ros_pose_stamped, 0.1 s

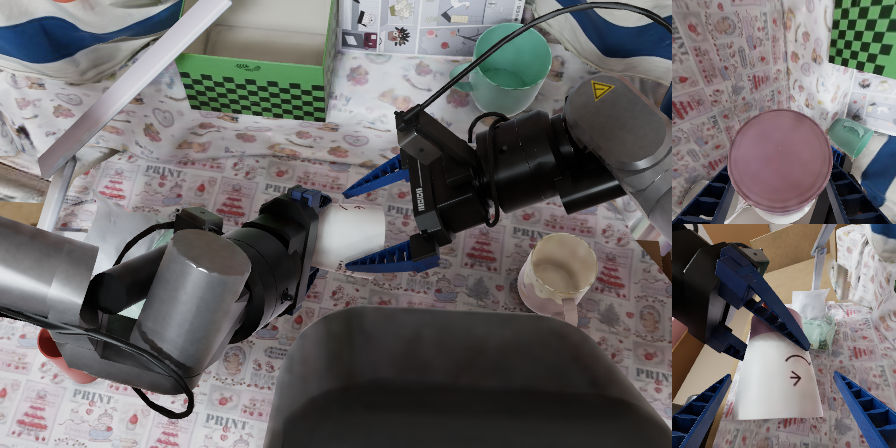R 405 11 231, -20 87 -45, 95 7 -29, 100. L 397 51 225, 61 -31 -73, 74 -13 66, 70. Camera 24 14 1040, 43 2 -90, 5 -100 0
right_pose: {position: {x: 0.4048, y: 0.0114, z: 0.2312}, orientation: {x: -0.632, y: -0.570, z: -0.254, w: 0.460}}
right_gripper: {position: 0.1000}
left_pose: {position: {x: 0.3967, y: 0.0508, z: 0.2248}, orientation: {x: 0.735, y: 0.571, z: 0.156, w: 0.329}}
left_gripper: {position: 0.0697}

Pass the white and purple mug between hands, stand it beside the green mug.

right_pose: {position: {x: 0.3931, y: 0.0356, z: 0.2195}, orientation: {x: -0.629, y: -0.571, z: -0.250, w: 0.463}}
right_gripper: {position: 0.1010}
left_pose: {position: {x: 0.3967, y: 0.0508, z: 0.2248}, orientation: {x: 0.736, y: 0.571, z: 0.156, w: 0.330}}
left_gripper: {position: 0.0294}
